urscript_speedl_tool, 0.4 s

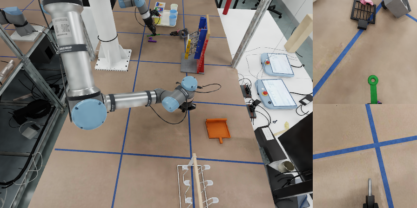R 186 910 598, 7 98 16, 97 -3 -25, 12. L -7 902 1420, 39 92 1, 46 -19 -87, 13. Camera 972, 1 82 58, 100 -1 0

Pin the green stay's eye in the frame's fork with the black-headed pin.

speedl(in_tool([0.065, -0.022, -0.029, -0.10, 0.11, -0.13]), a=5) # right
rq_move(255) # right
speedl(in_tool([0.032, 0.064, -0.032, -0.24, -0.08, -0.05]), a=5) # left
rq_move(255) # left
